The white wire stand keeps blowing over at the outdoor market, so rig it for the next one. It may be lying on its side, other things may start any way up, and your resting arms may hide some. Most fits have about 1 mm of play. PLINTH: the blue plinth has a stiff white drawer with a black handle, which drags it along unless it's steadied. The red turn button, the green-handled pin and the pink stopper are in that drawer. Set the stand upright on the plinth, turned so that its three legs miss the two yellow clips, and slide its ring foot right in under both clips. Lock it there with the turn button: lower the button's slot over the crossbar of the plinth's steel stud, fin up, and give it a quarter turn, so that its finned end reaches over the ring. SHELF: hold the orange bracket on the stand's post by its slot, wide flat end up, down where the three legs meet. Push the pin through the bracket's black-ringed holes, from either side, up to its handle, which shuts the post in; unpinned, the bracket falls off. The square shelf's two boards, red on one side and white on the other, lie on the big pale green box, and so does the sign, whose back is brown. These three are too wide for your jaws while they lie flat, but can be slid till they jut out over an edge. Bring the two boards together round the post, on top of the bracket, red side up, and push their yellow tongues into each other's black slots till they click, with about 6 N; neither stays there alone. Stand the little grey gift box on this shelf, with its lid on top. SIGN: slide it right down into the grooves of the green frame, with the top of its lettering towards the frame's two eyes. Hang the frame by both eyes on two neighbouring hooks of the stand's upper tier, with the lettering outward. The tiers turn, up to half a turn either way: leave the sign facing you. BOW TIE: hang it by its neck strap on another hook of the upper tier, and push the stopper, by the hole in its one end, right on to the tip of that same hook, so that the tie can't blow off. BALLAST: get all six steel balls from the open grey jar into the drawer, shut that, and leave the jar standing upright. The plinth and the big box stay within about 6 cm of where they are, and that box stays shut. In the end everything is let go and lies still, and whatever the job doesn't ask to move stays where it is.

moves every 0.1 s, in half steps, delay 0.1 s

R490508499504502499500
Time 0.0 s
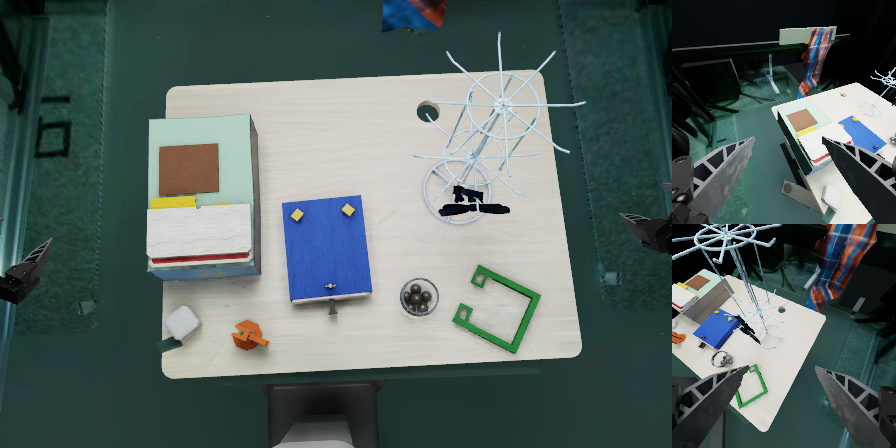C576 R607703309466582546583504555078e611616211 L392703297531560574593496464079e391657175

R482514498508506501500
R475518493508506501500
R477520491508506501500
R475518491508506501500
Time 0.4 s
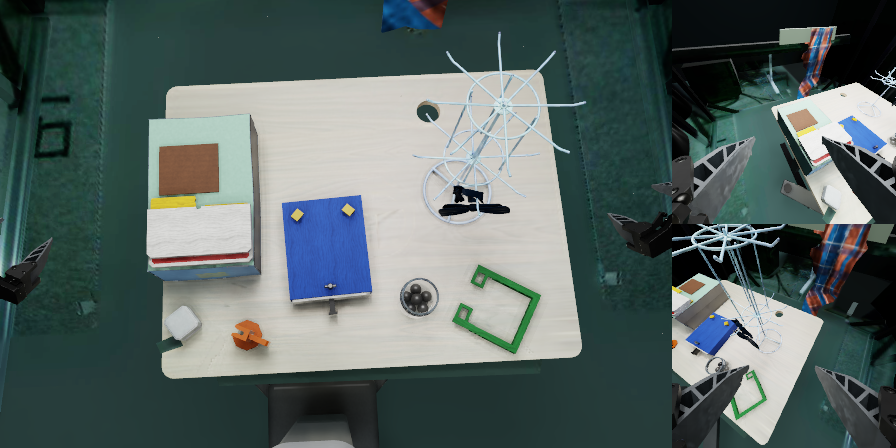C576 R603705309468578554586500551078e611615209 L392703297531560574593496464079e391657175

R477520493506506499500
R477518493506504501500
R477518493508504501495
R477518493508506501495
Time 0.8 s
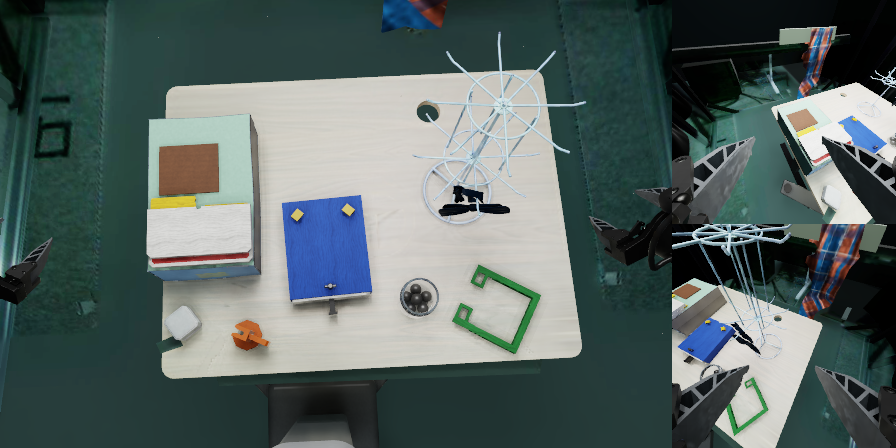C576 R599708309470575559588498548077e611614208 L392703297531560574593496464079e391657175

R473518493508506501500
R475520493508506501500
R475520491506506501500
R475520493506506501500
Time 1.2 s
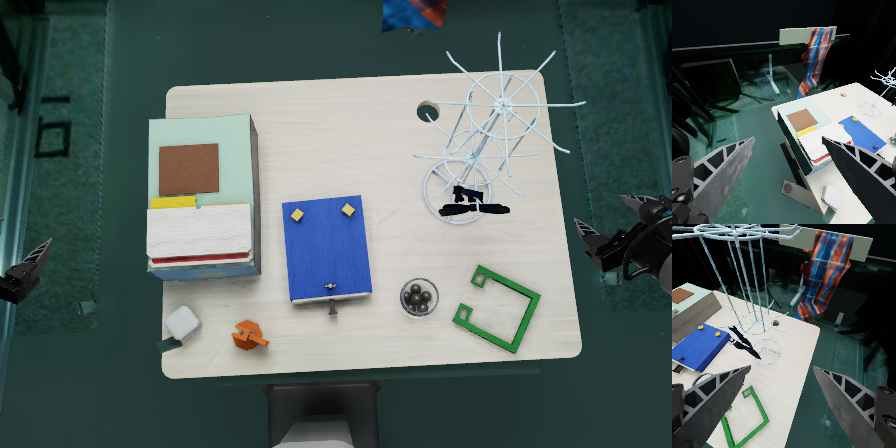C576 R594712308473570566590494543074e611615208 L392703297531560574593496464079e391657175

R473518495508504503500
R473520493508504501500
R473522493508506501500
R469520494506504503500
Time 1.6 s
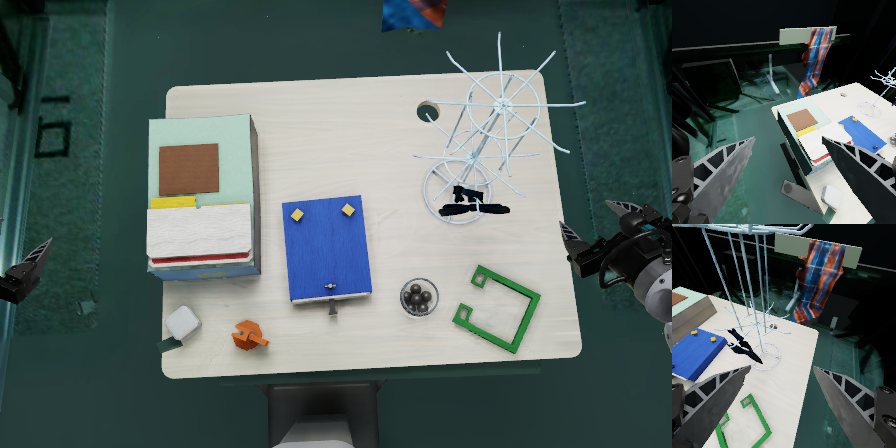C576 R591715308476566571592492539074e611615209 L392703297531560574593496464079e391657175

R471522492506504501500
R473520493508506501500
R471522492508506501500
R471520494508504501500
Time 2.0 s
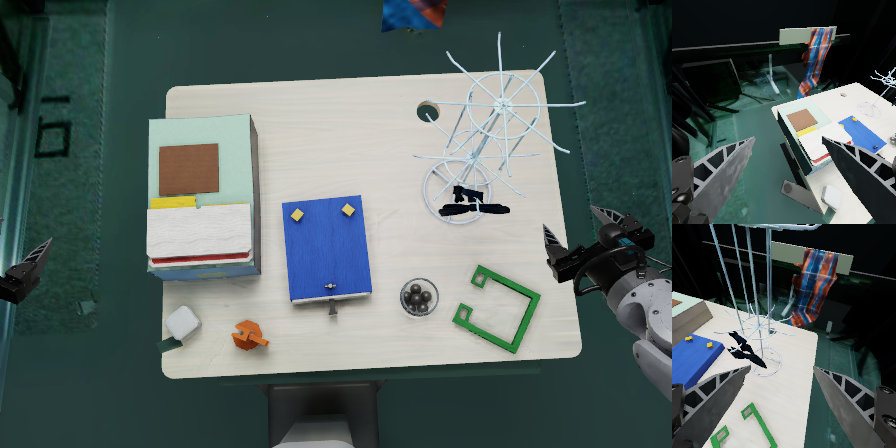C576 R586718307479561577594489534074e612618211 L392703297531560574593496464079e391657175

R471520494506504503495
R471520494506504501495
R469522494508504501500
R469522494508504503500
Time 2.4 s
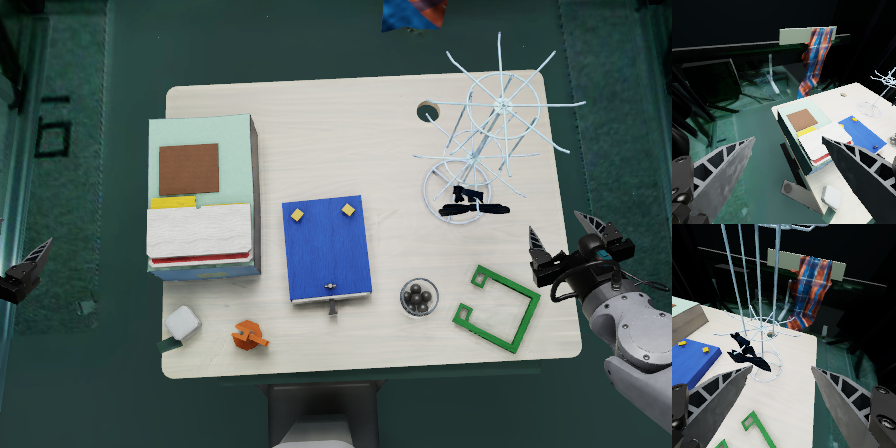C576 R581722307483554582595487528069e612622215 L392703297531560574593496464079e391657175

R471522494506504501500
R473522493508506501500
R471520494508506503500
R469522494506504501500
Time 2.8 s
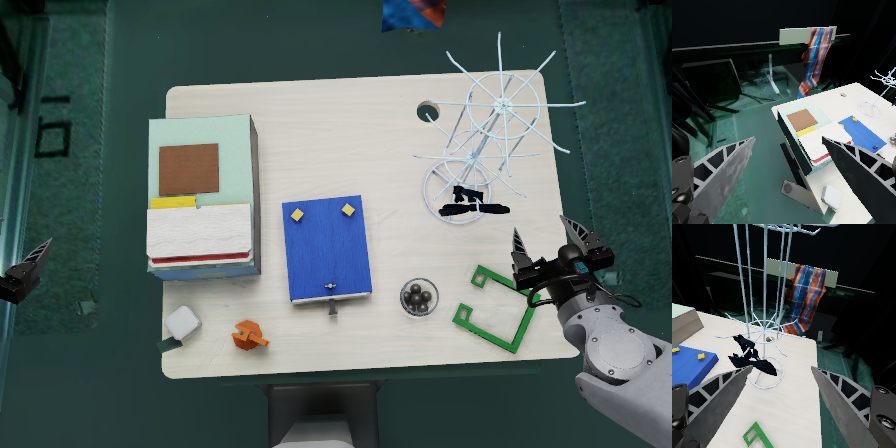C576 R577725306486549586596486523069e612627219 L392703297531560574593496464079e391657175

R471520498508504501500
R471520498508506503500
R471522496508506501500
R469522496508504501500
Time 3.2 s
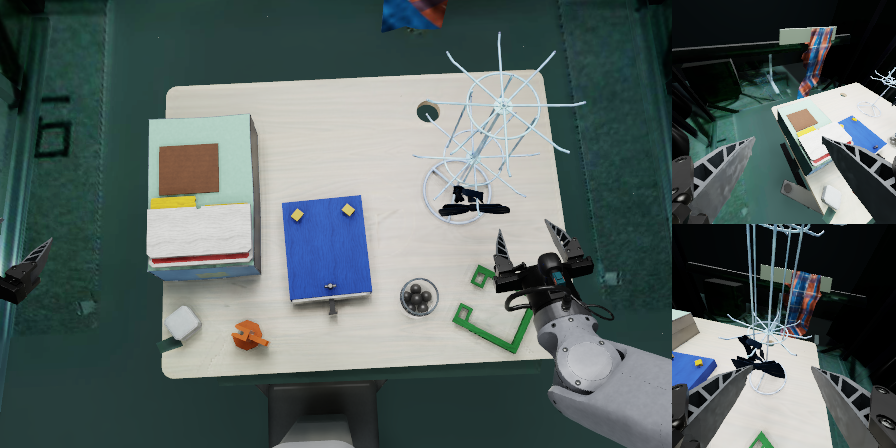C576 R572728306490543590597485518069e611634224 L392703297531560574593496464079e391657175

R469522496508506501500
R477516497506504501500
R476516499506502503500
R478516503508506501500
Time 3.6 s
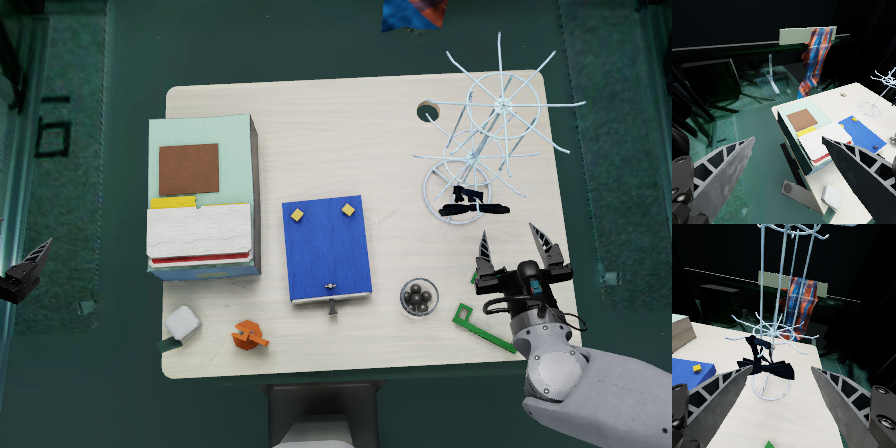C576 R567731306494536593598484512069e609642229 L392703297531560574593496464079e391657175

R470518500508506501500
R470516500508506501500
R474516501508506501500
R476514503508504503500
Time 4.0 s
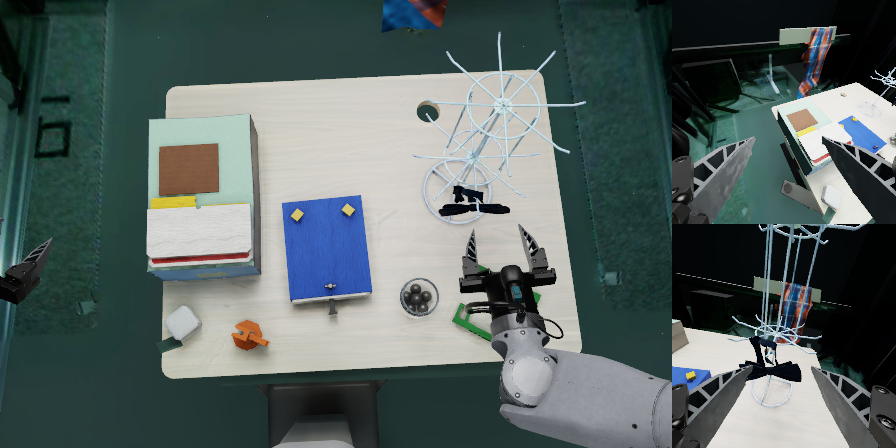C576 R563734306499531595598483507069e606649232 L392703297531560574593496464079e391657175

R480512501506502501500
R484510502506504501500
R484510502506504501500
R484510502504502501500
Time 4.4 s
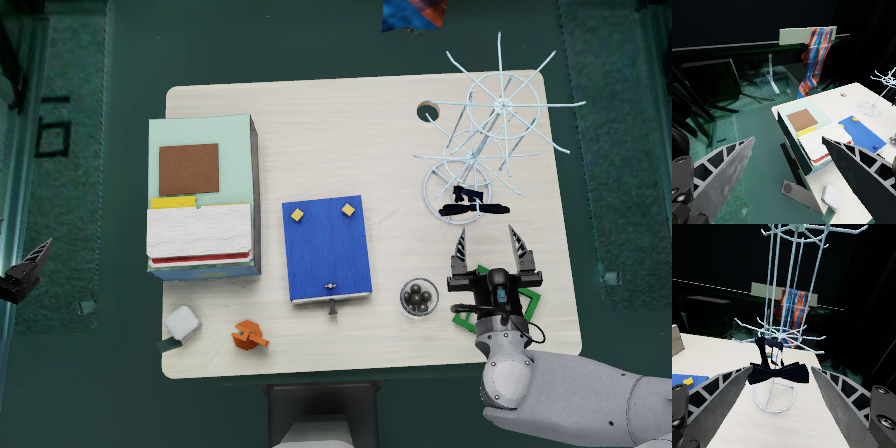C576 R560736307502525597599484502069e603655234 L392703297531560574593496464079e391657175

R486508502504502501500
R488504504506504499500
R488506502
R488506502502502502500
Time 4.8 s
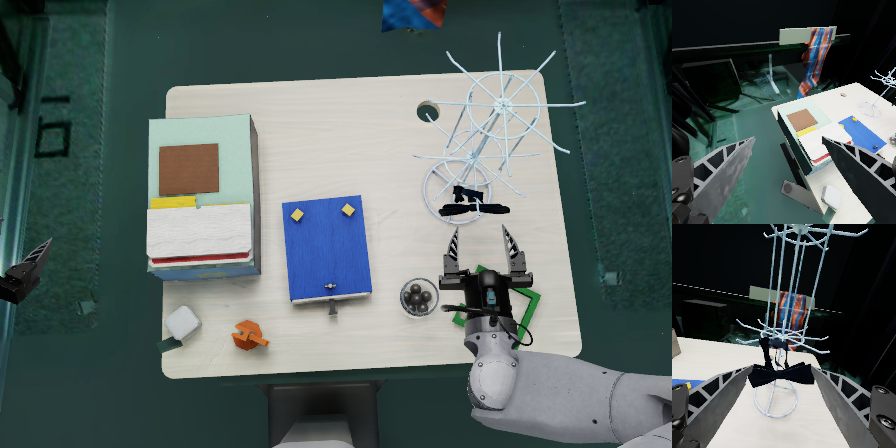C576 R557737308504522597599484500069e600659235 L392703297531560574593496464079e391657175

R490506501504502501500e491520489
R490506501504502499500e490522487
R492510497502504500500
R492506499504504499500
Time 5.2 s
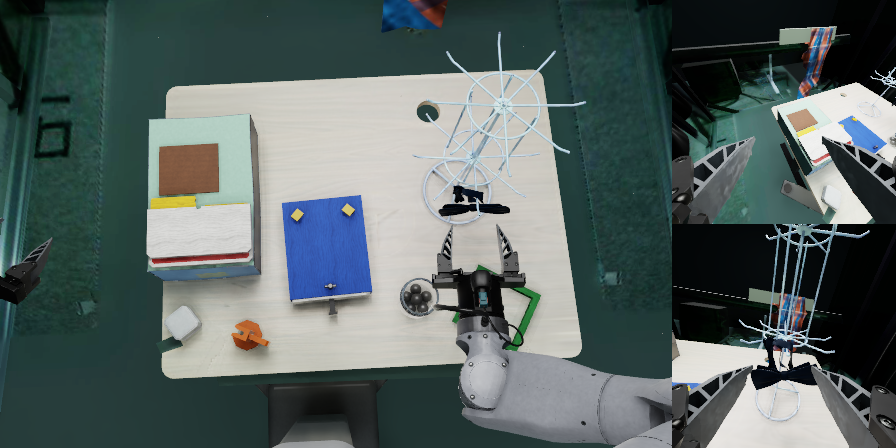C576 R556738308506519598599484497069e598663234 L392703297531560574593496464079e391657175

R490504501
R490506501504502501500
R490506503e490520485
R490506501504502499500e489522481
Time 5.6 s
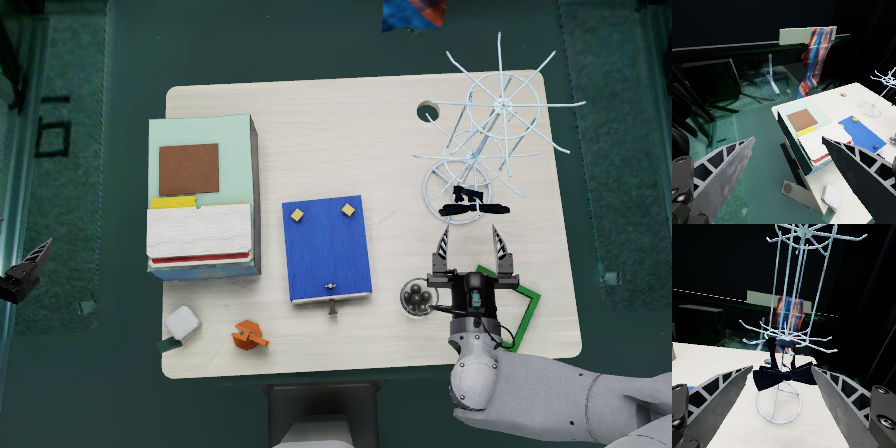C576 R554738309507516598599485496069e596666234 L392703297531560574593496464079e391657175

R497506496
R497506496
hold
hold
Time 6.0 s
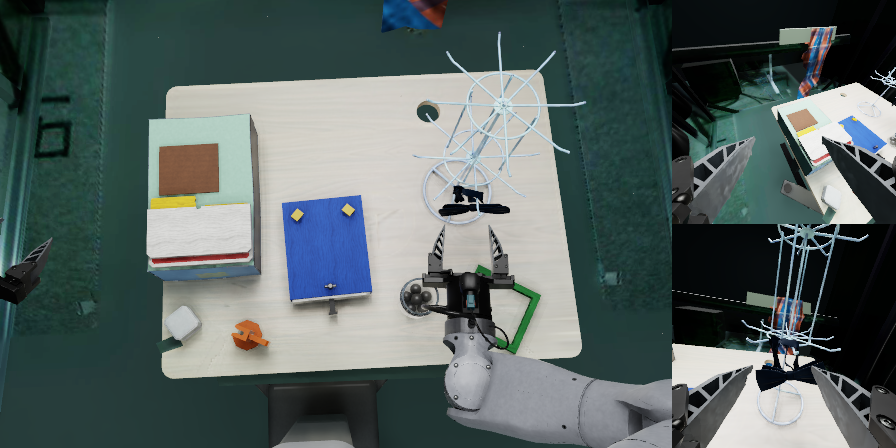C576 R553739309508515599599484495069e595668233 L392703297531560574593496464079e391657175

hold
R502502512498500502500
R503502524
R506498529
R503500526502498502500
R501502524
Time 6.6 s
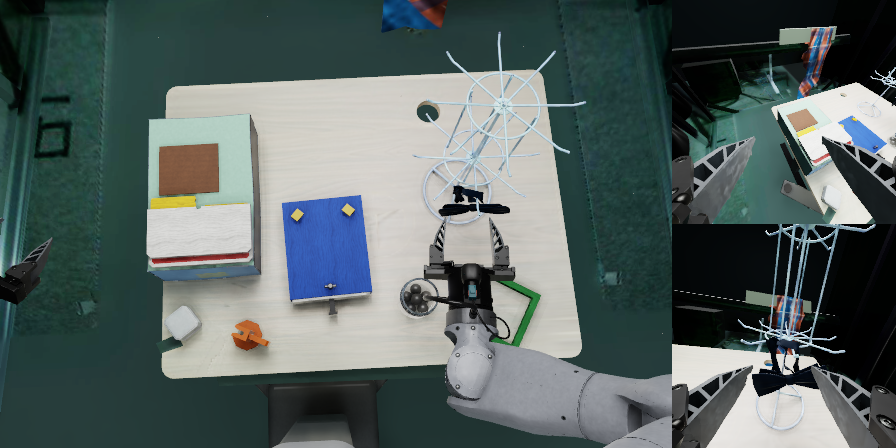C576 R554740313507516598599486495069e595668234 L392703297531560574593496464079e391657175

R503502522500498500500
R502500516e501502494
R502498514e501502492
R503504510
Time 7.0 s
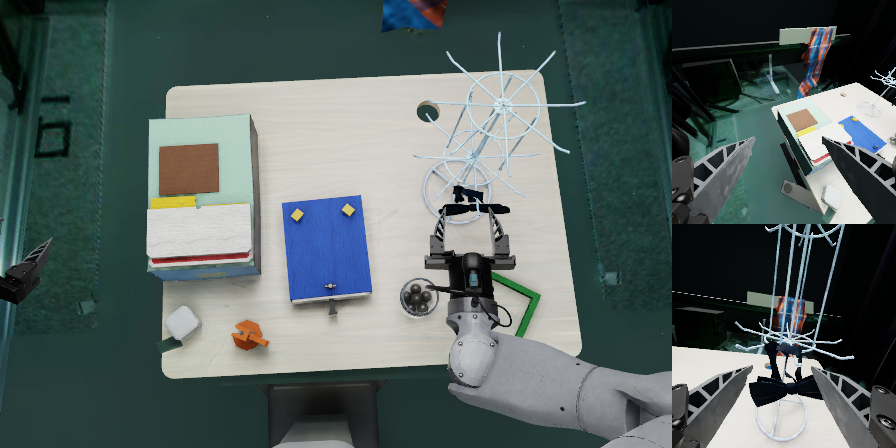C576 R554740316506516599599486496069e595668234 L392703297531560574593496464079e391657175

R502504512
R500502514
R500500514
R500500512
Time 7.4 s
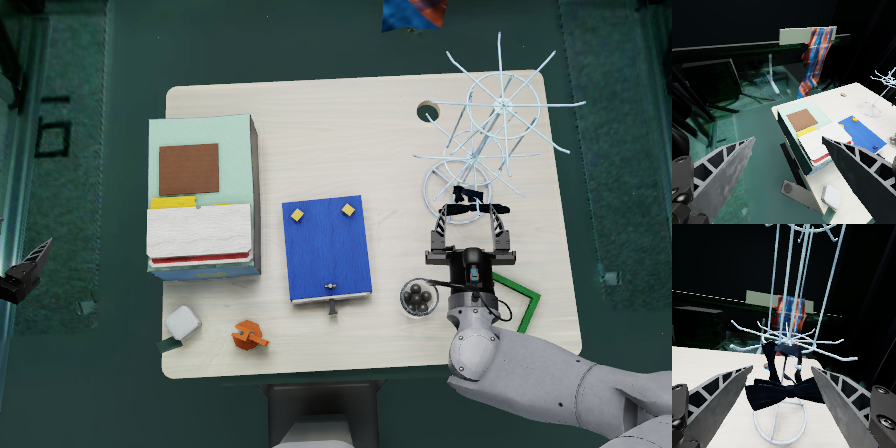C576 R555741318506516599599486496069e594669234 L392703297531560574593496464079e391657175

R499500510
R499500508
R501500508
R501500510
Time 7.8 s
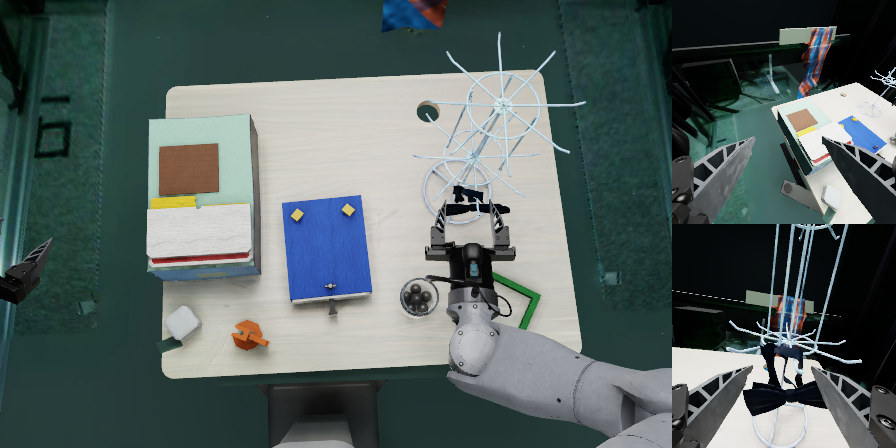C576 R555741320506516599599486496069e594669235 L392703297531560574593496464079e391657175

R500500512
R500500512
R500500512
R500500512
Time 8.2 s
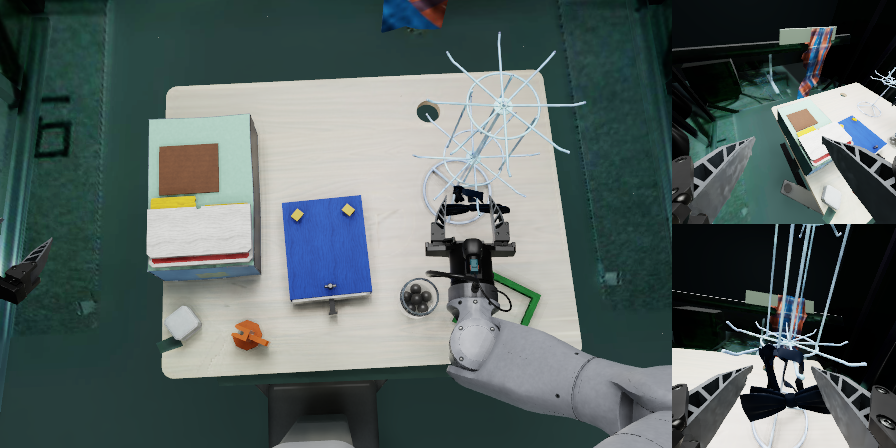C576 R555741322506516599599486496069e593669236 L392703297531560574593496464079e391657175

R499500510
R499502510
R499500506500500502460
R499498504500500502460e501502492
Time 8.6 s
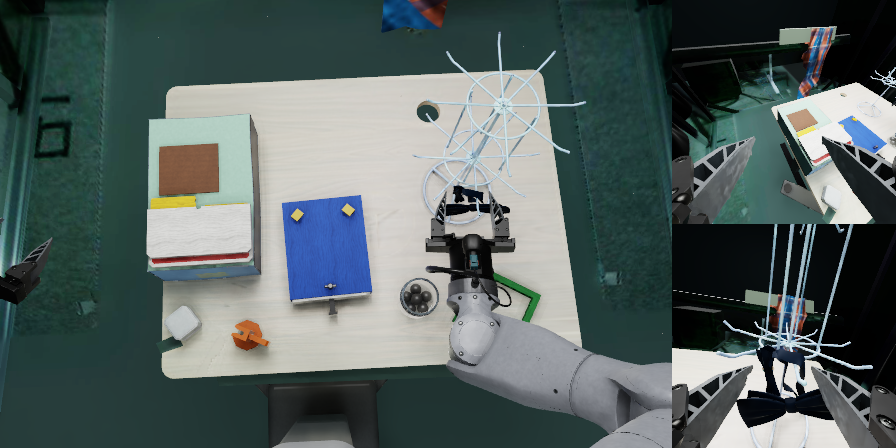C576 R555742324506516599599486496054e593670236 L392703297531560574593496464079e391657175

R500498502500500500460e503502490
R500502498498500500460
R498502498498498500460
R500500498500498500460
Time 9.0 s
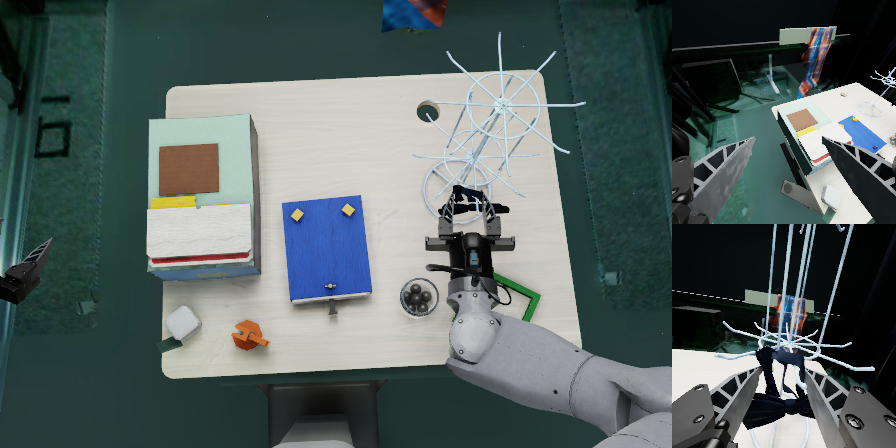C576 R555742324506516598599486496044e593670235 L392703297531560574593496464079e391657175

hold
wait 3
R499488496
R499474492
R502478484
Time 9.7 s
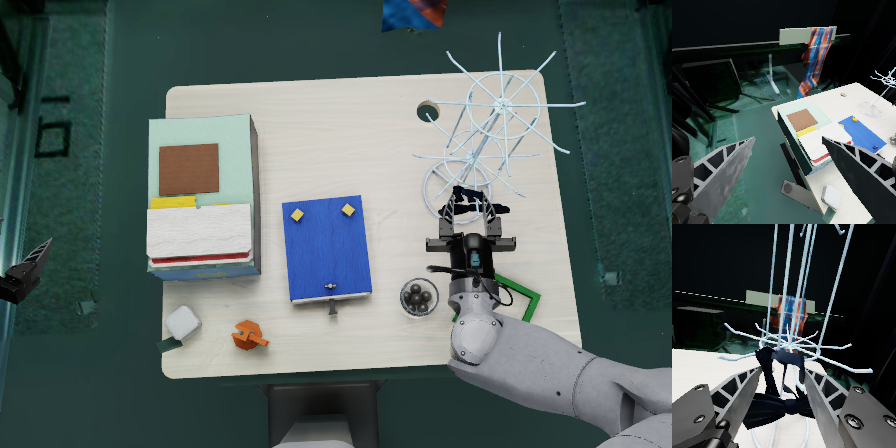C576 R555739323505516599599486497043e594669234 L392703297531560574593496464079e391657175

R503486475
R500494472
R498496470
R500496470
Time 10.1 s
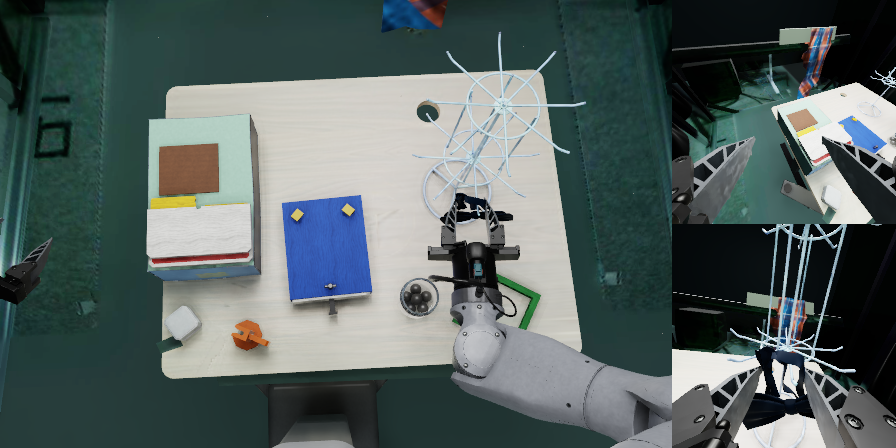C576 R555737319505516599599486497043e596667233 L392703297531560574593496464079e391657175

R500498470
R500498470
R499498478
R501498478
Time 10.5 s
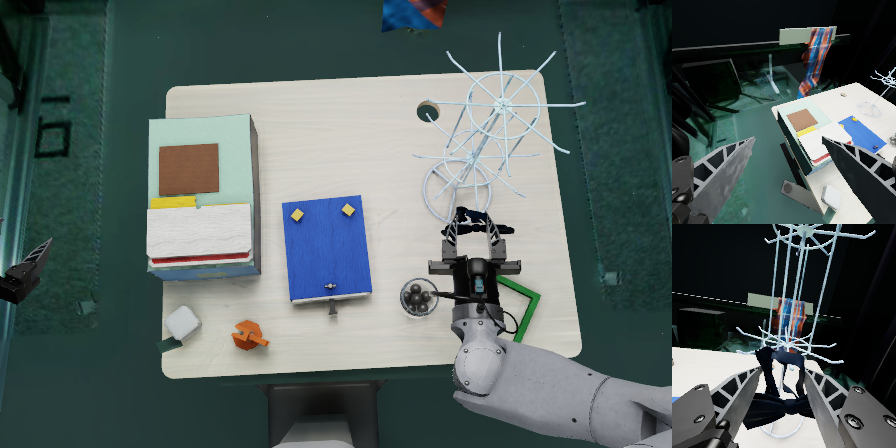C576 R555736313505516599599486497043e598665230 L392703297531560574593496464079e391657175

R503494473
R502494469
R502494471500498500490
R512480470500488500490
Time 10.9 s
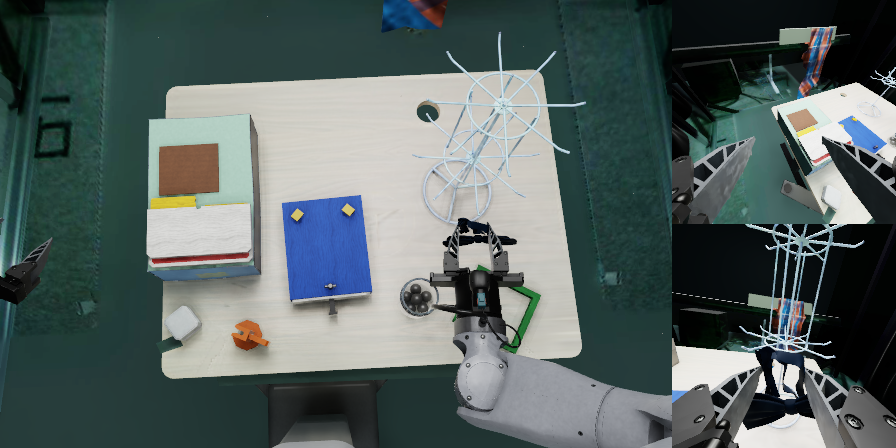C576 R555735307504516599599486498043e600662228 L392703297531560574593496464079e391657175

R524466467498482500490
R539452475498478498490
R540442483500474498490
R549428506502474498490
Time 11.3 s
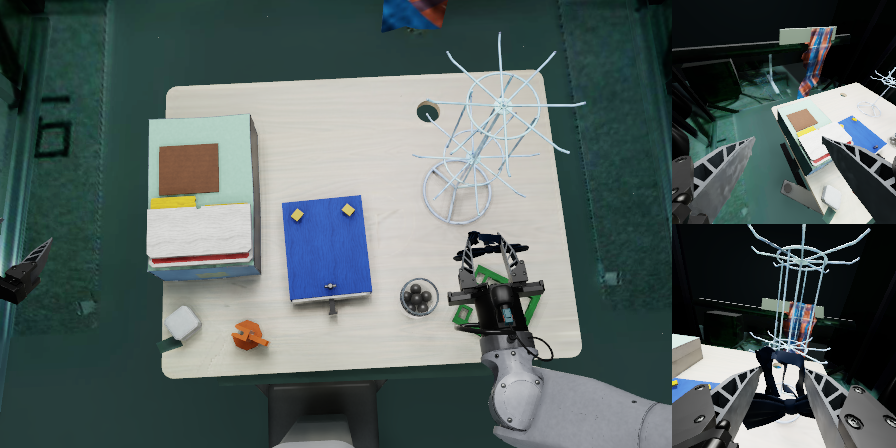C576 R559726302487517598598487515043e607649225 L392703297531560574593496464079e391657175

R551420524502472498490
R555406537504470497490
R558398541504470497490
R558394543503470496490
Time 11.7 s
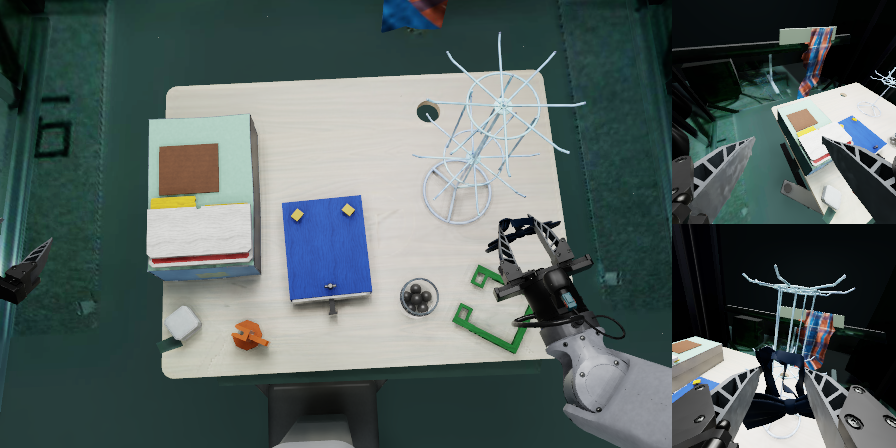C576 R566712306467517593593489536043e611632221 L392703297531560574593496464079e391657175

R560396543503470496490
R556406539503472496490
R549414536505476495490
R528448527504488497490
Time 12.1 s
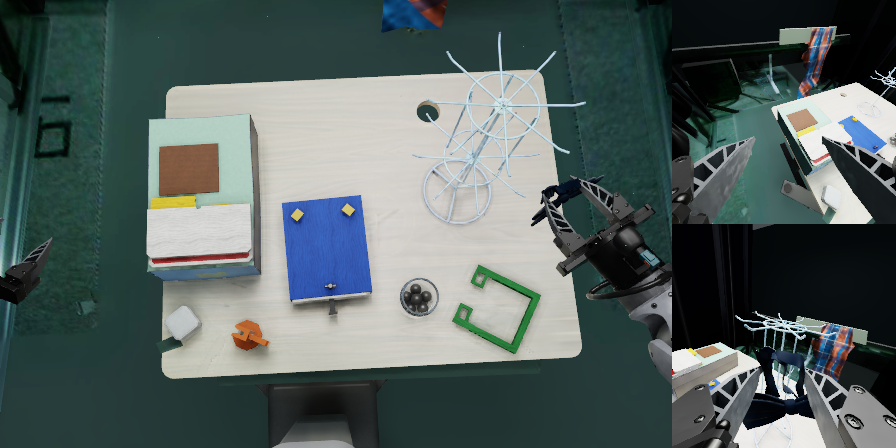C576 R577691313444517581581487558043e612618217 L392703297531560574593496464079e391657175

R511478519
R495494509
R493494509
R491494509
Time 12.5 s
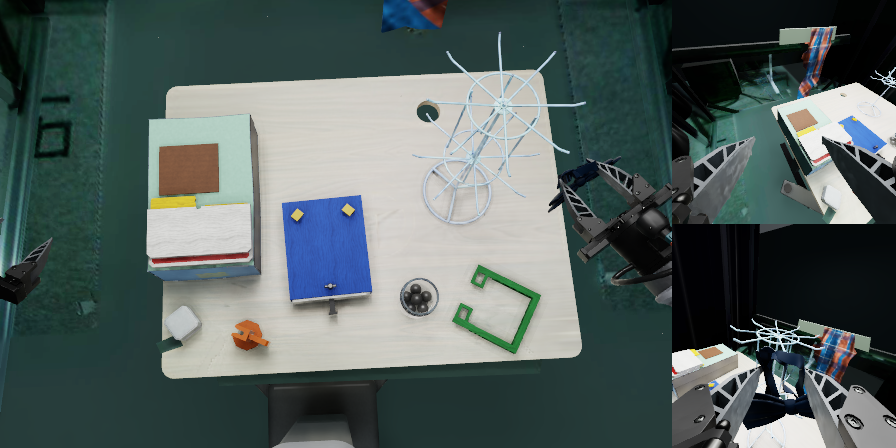C576 R578689316444517581580486558043e612617216 L392703297531560574593496464079e391657175

R491494509502498502490
R491494509
R493494509
R495494509
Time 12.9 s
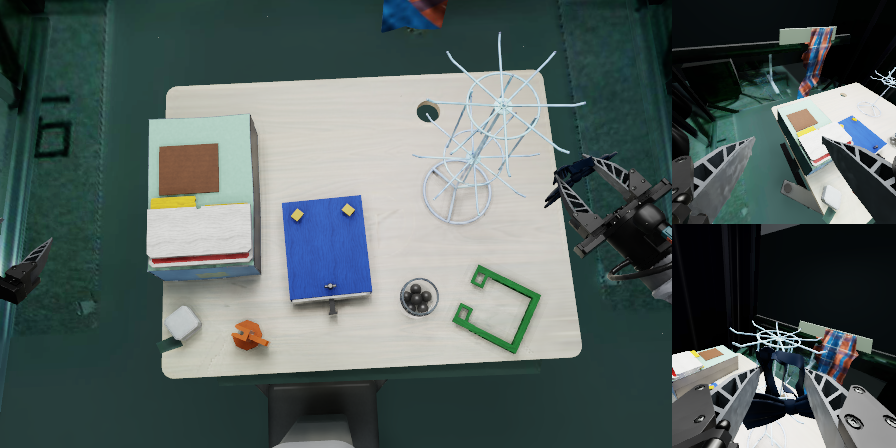C576 R577688317443516581580486559043e612618216 L392703297531560574593496464079e391657175

R495496505
R496496503
R496498503
R498498502
R498498502
R498498502
R498498502
R498498502
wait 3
R491500509
R482500516
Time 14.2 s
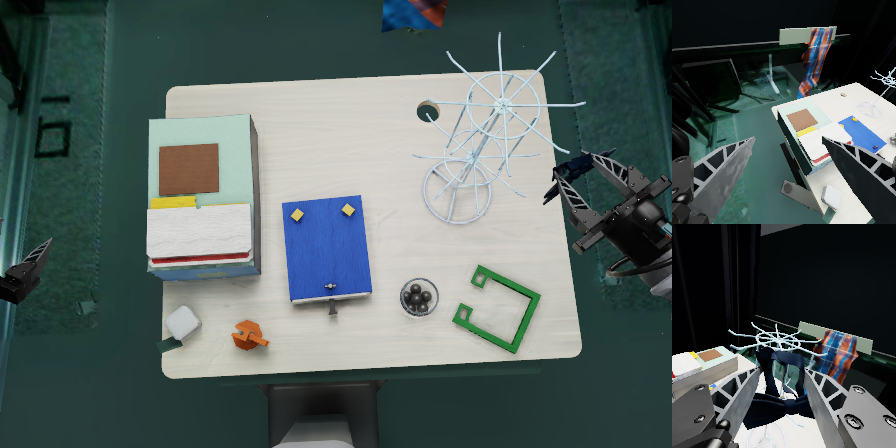C576 R576688318443516581580486559043e612618216 L392703297531560574593496464079e391657175

R476500519
R478500519
R484500514
R483500512
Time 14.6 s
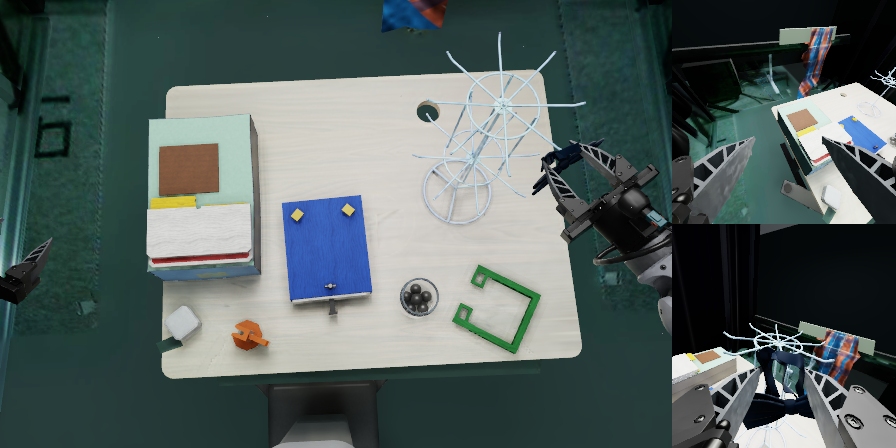C576 R572688322443516581580486559043e612621218 L392703297531560574593496464079e391657175

R483502512
R483502512
R487502512
R487502512
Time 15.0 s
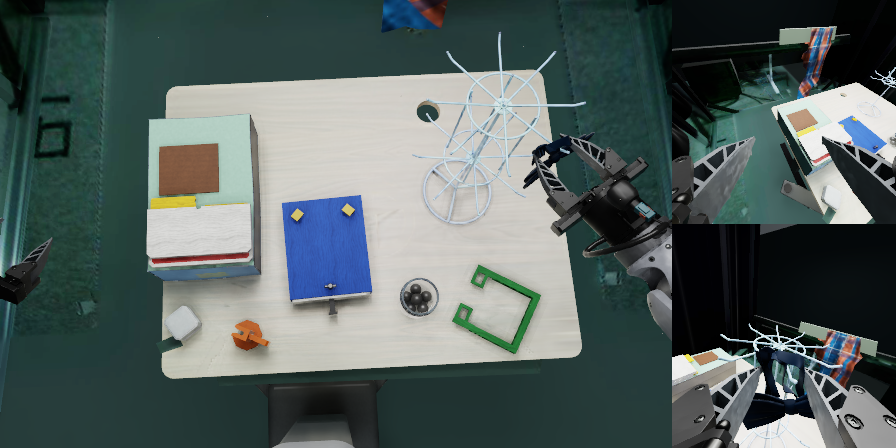C576 R569689325443516581580486559043e612623219 L392703297531560574593496464079e391657175

R491500509
R493502507
R495504507
R493504507
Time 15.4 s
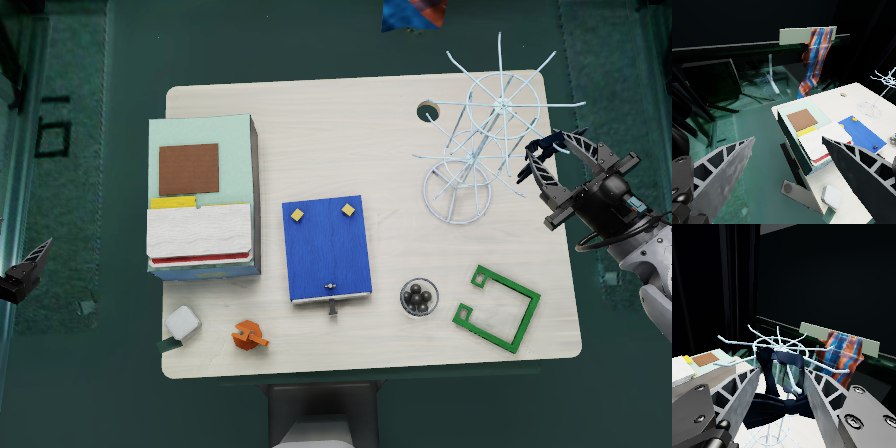C576 R568689326443516581580486559043e612624220 L392703297531560574593496464079e391657175

R495504507
R495502507
R495504507
R497502504
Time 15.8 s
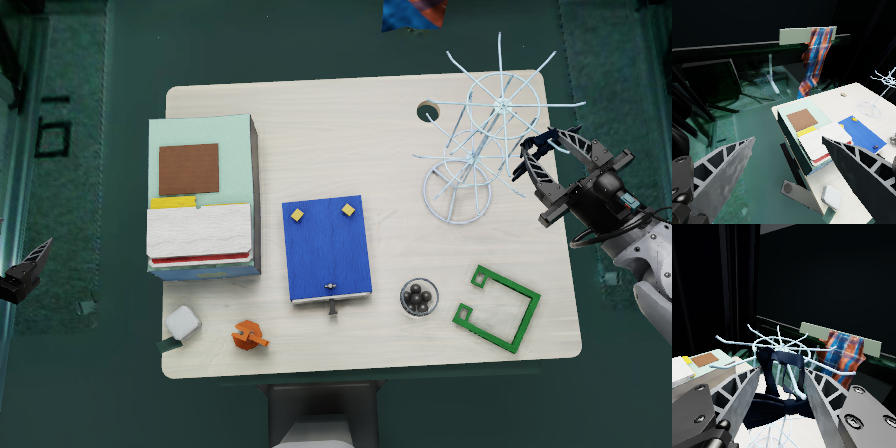C576 R566690328443516581580486559043e612625221 L392703297531560574593496464079e391657175

R498506502
R500508500
R500510500
R502512498
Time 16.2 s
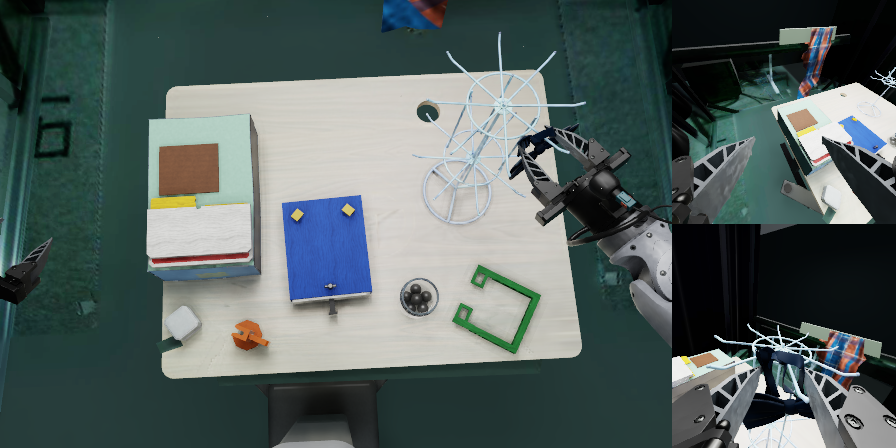C576 R566691328443516581580486559043e612626221 L392703297531560574593496464079e391657175

R502512498
R500514498
R500510500
R500506498
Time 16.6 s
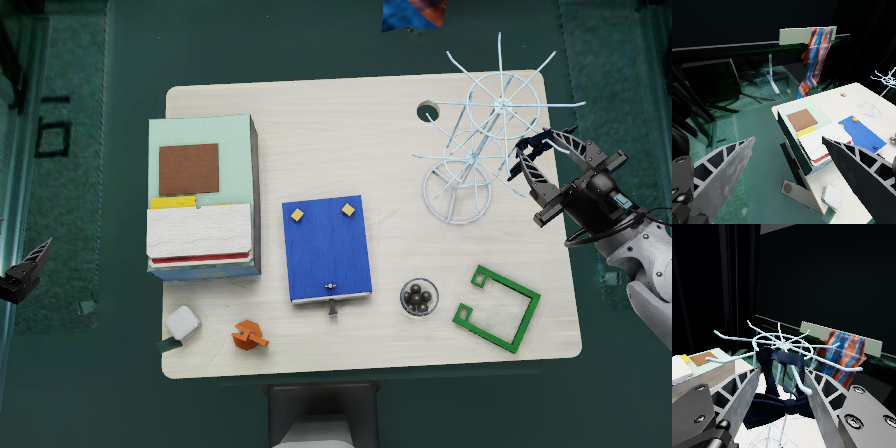C576 R566692328443516581580486559043e612627222 L392703297531560574593496464079e391657175

R502502498
hold
hold
R502502498498500498519
R502502498498500498519
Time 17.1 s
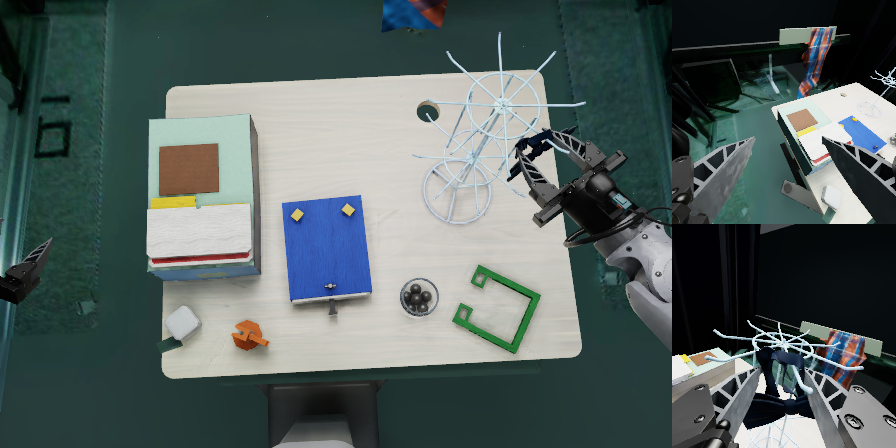C576 R566693328443516581580486559045e612628222 L392703297531560574593496464079e391657175

R500500500500498500516
hold
hold
hold
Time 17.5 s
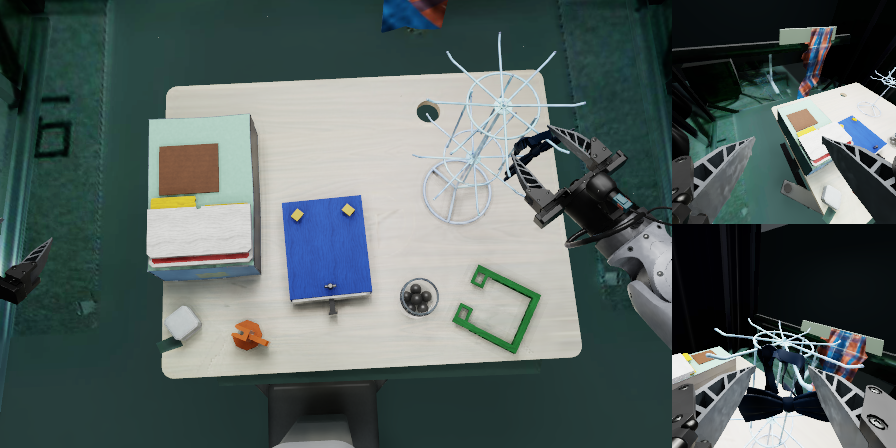C576 R566693328443517580579486559062e612627222 L392703297531560574593496464079e391657175

hold
R507498491
R514496480
R519498473
R519500473
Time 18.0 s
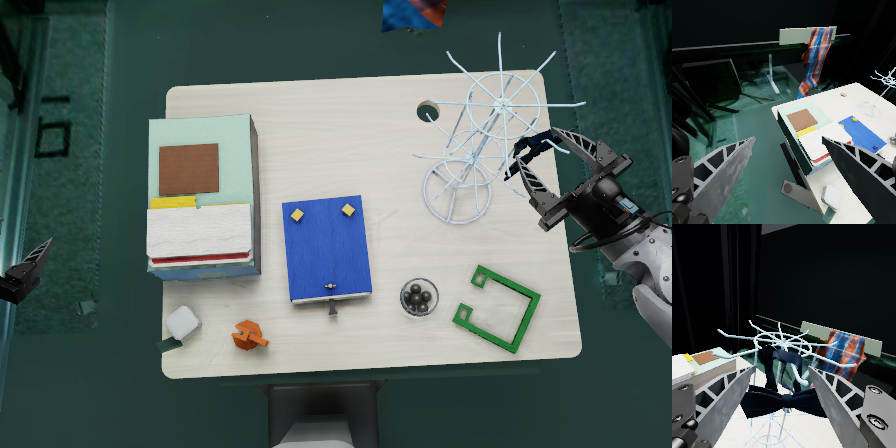C576 R568692325443516580579486559062e612625220 L392703297531560574593496464079e391657175

R517500474
R517500474
R517498474
R514500480
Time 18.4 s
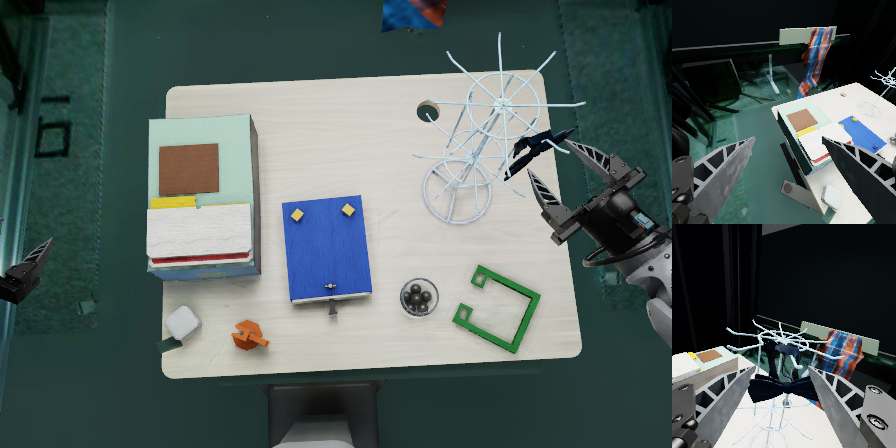C576 R571691320443516580579486559062e612622219 L392703297531560574593496464079e391657175

R512508480498504500500
R511516476498506500500
R506516481
R501520490500504500500
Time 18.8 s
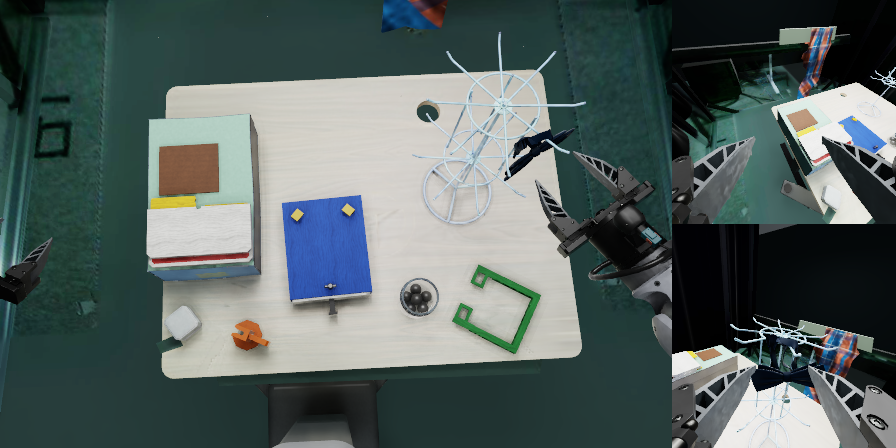C576 R574693317445516582581487557062e612621218 L392703297531560574593496464079e391657175

R497526494500508502500
R495534493498508502500
R493532491498506502500
R495534493498506502500
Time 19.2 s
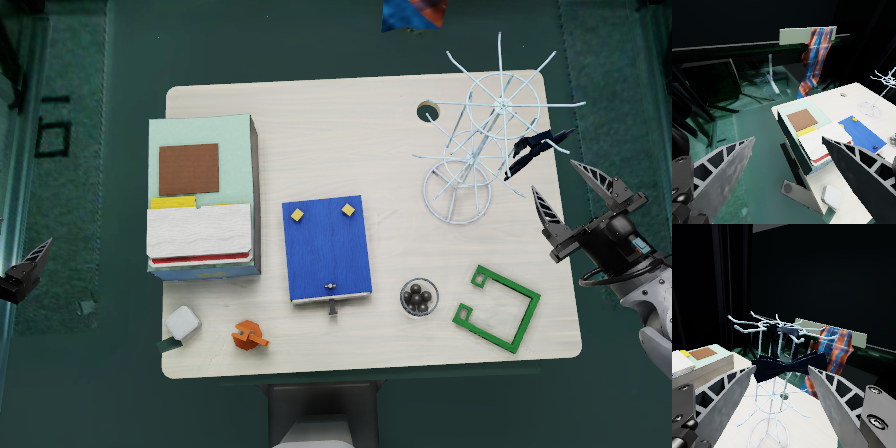C576 R573697316449515585584487553062e612623219 L392703297531560574593496464079e391657175

R495534493498508502500
R495528495498506500500
R495526493498506502491
R497528494498508502491
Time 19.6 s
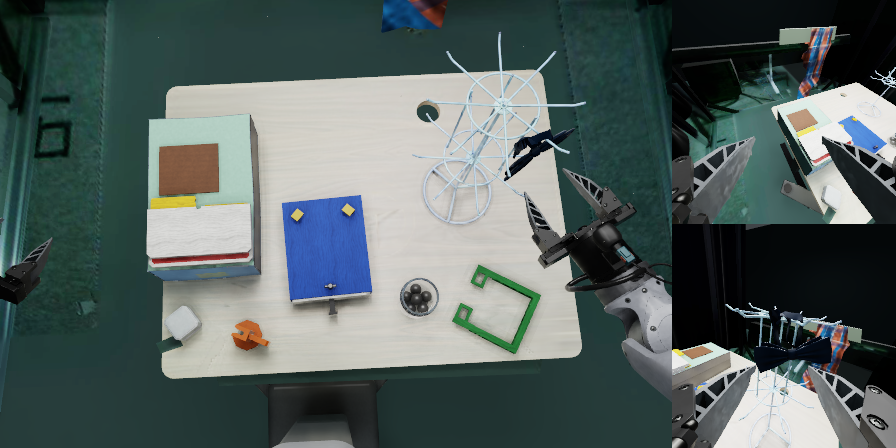C576 R573702316453515587587488548060e612626220 L392703297531560574593496464079e391657175

R495534493498508502495
R495534493498508502500
R493536493498506500500
R495534493500506500500
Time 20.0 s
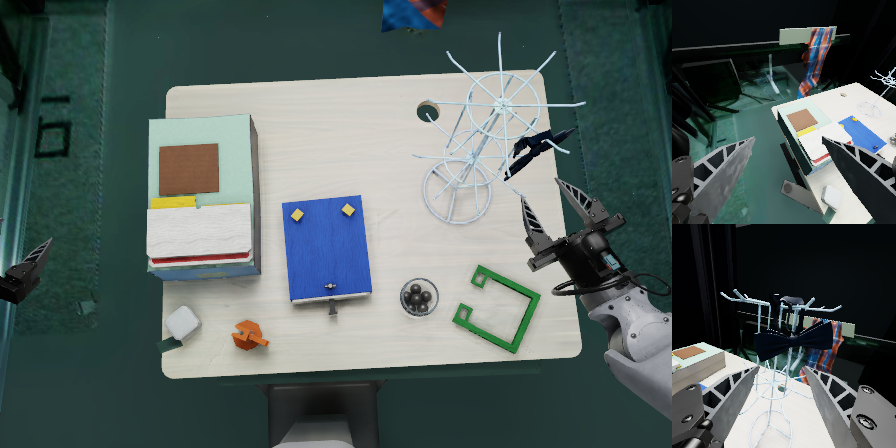C576 R573708315458514590589489543053e612630222 L392703297531560574593496464079e391657175

R495532493500508502500
R495532493498508502500
R493532493498506502494
R495532493498508502494
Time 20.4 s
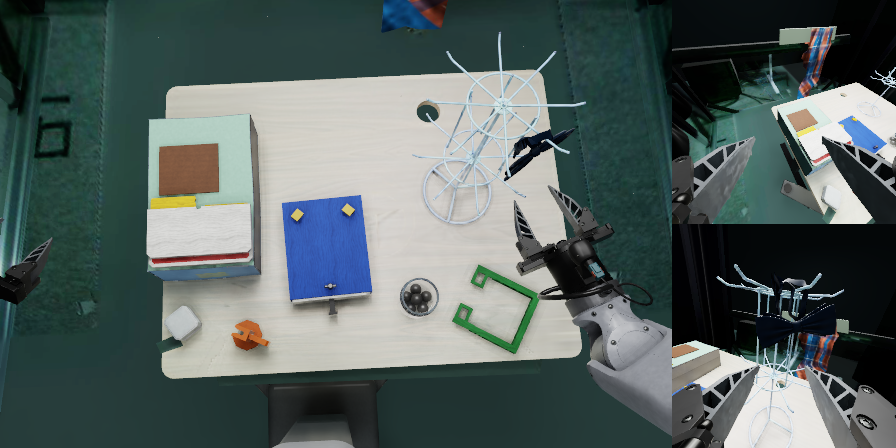C576 R572714314463514592592489538052e611635223 L392703297531560574593496464079e391657175

R495534493498508502500
R495534493498506502500
R495534493498508502500
R495532493498508502500
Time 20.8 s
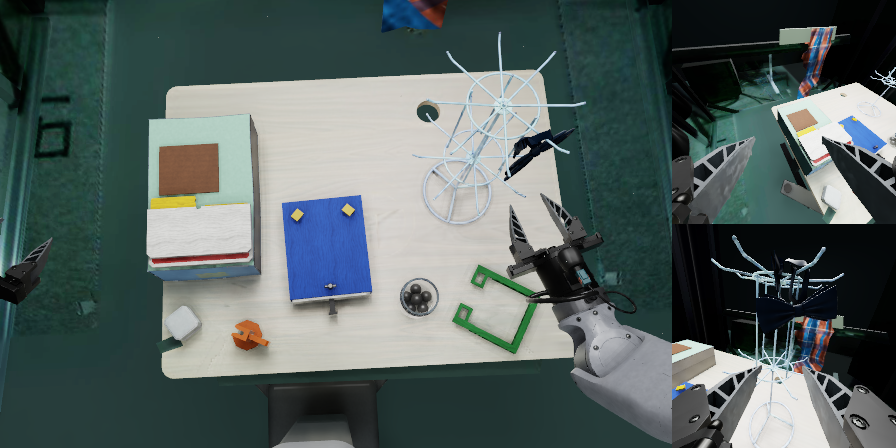C576 R572720314469514594594491532048e610641225 L392703297531560574593496464079e391657175

R493532493498508502500
R495532495500508500500
R493532493500506502494
R495532493498506502494
